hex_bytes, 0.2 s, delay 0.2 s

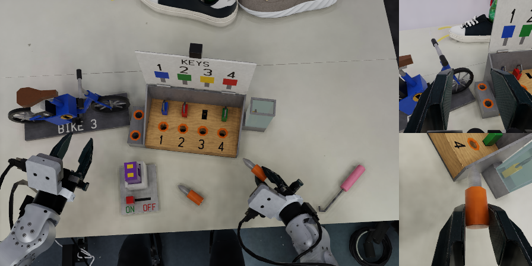R 135 774 121, -41 49 77, 54 -54 64, 20. L -217 630 158, 27 20 94, 96 0 -28, 35. Camera 835, 0 96 27, 100 0 0

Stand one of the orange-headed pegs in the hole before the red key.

86A82F86685D84F642FFF8008008008008008008E3
